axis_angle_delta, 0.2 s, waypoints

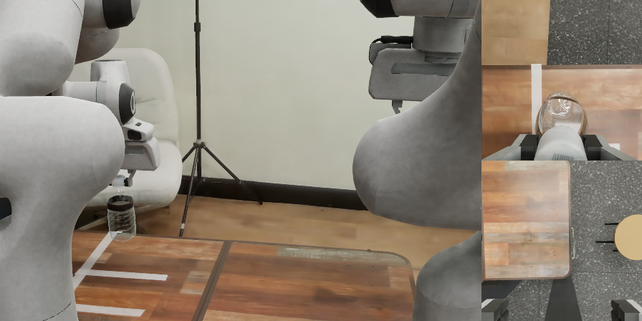R 323 -248 448, -4 1 -100, -2 -100 -1, 78. L 672 394 180, 1 -1 -100, 0 -100 1, 32. Camera -571 -105 694, 93 16 -33, 17 -99 0

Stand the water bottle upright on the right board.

left position: -1.0 -0.3 0.9; rotation: 0.10 0.97 -0.22 1.2; gripper: 0.0
